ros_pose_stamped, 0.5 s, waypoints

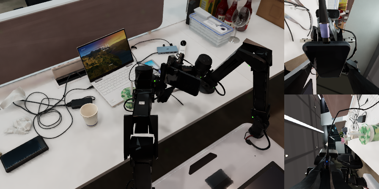R 371 -34 227, 39 90 20, -12 26 -96, 10. L 292 -44 234, 11 -96 -26, 11 -25 96, 80. Camera -248 477 929, 57 -38 -73, -55 -83 0
right_pose: {position: {x: 0.3713, y: -0.0338, z: 0.2266}, orientation: {x: -0.604, y: 0.195, z: -0.073, w: 0.770}}
right_gripper: {position: 0.0100}
left_pose: {position: {x: 0.2923, y: -0.0442, z: 0.2339}, orientation: {x: 0.789, y: 0.078, z: 0.007, w: 0.609}}
left_gripper: {position: 0.0805}

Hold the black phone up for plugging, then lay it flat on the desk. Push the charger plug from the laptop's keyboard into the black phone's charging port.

right_pose: {position: {x: 0.3553, y: -0.0384, z: 0.2275}, orientation: {x: -0.607, y: 0.189, z: -0.067, w: 0.769}}
right_gripper: {position: 0.0000}
left_pose: {position: {x: 0.2923, y: -0.0447, z: 0.2336}, orientation: {x: 0.789, y: 0.081, z: 0.010, w: 0.609}}
left_gripper: {position: 0.0399}
